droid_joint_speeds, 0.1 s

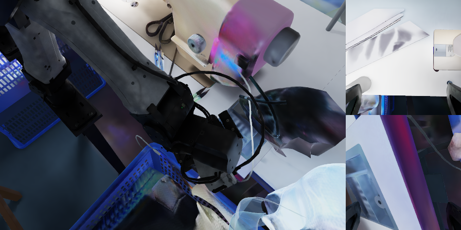R joints -74 109 60 -22 -25 41, 172 -513 6, 49 -17 -86, -80 31 -51, 97. L joints 14 77 97 -83 5 10, 274 211 297, 45 1 -89, 4 -100 0, 98. Camera -27 -598 559, 30 33 -89, 71 -70 -2

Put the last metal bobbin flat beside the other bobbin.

[-0.04, 0.00, -0.04, 0.08, 0.01, -1.93, 0.07, 0.00, 0.00, 0.00, 0.00, 0.00, 0.00, 0.00]
